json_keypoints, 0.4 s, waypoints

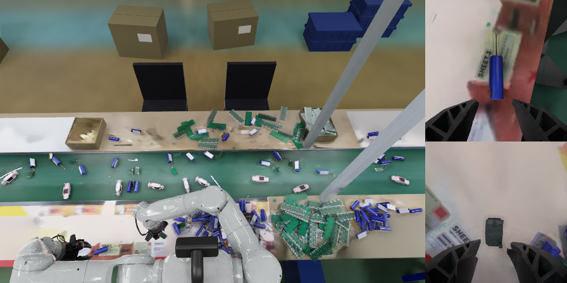R 228 200 43, -5 -7 -100, 81 -59 0, 36. L 148 538 46, 13 -40 -91, -96 -30 0, 39. Camera -89 -37 1340, 55 -2 -83, -2 -100 1
{"right": {"points": [234.2, 208.7, 162.3, 205.8, 216.7, 42.7, 250.7, 183.6, 42.9]}, "left": {"points": [132.4, 586.1, 155.3, 119.5, 529.3, 46.3, 176.0, 546.8, 46.6]}}

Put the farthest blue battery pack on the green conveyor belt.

{"right": {"points": [234.5, 212.1, 143.9, 205.4, 220.0, 24.4, 250.4, 186.8, 24.4]}, "left": {"points": [135.5, 577.3, 136.4, 122.5, 520.0, 27.6, 179.7, 538.2, 27.7]}}
